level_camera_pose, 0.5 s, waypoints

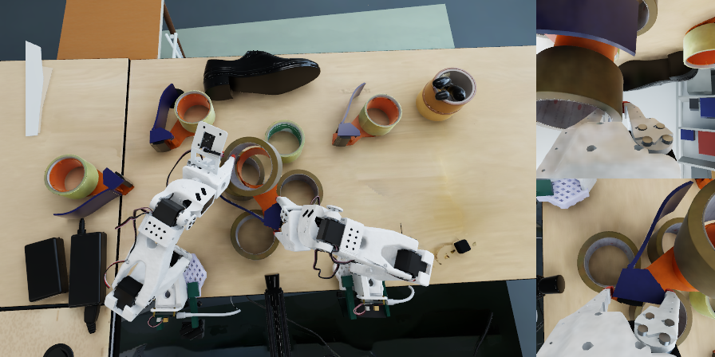R 27 575 72, -41 90 15, 1 -15 99, 53. L -73 525 186, 41 57 72, -89 8 44, 8. Camera 696, 2 96 26, 100 -2 0
R507644268459590515501485599053 L482631296541557572411508544008

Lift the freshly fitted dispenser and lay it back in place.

R507644268459590515501485599012 L484635299538565565411506546000
